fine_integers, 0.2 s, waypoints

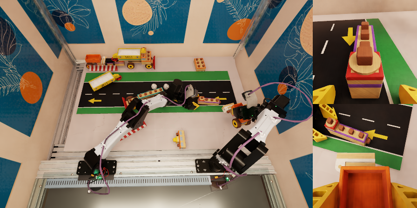R 250 -434 165, 64 21 -74, 29 -96 -2, 52. L 387 -264 20, -11 -96 -27, -99 11 1, 66. Camera -166 -1 943, 50 -1 -87, -1 -100 0
25050,-43403,16459,-27910,-4029,-10708,5164,38653,-26373,1979,13160,-14671,9880,6624

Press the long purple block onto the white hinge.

25039,-43403,16484,-27922,-4040,-10718,1089,38748,-26495,2557,13078,-14632,10017,6538
